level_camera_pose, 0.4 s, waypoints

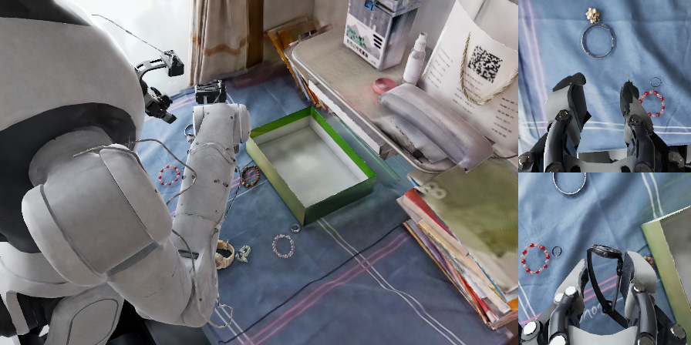R -83 816 777, -8 80 59, 99 0 13, 38. L -222 806 869, 45 85 26, 50 0 -86, 36. Camera 920, 1 77 64, 100 -1 0
R479704444492580559599500513038 L445701467545585526550500414036

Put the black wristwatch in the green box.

R489696448504578563600499495000 L443706459543587524550500413026
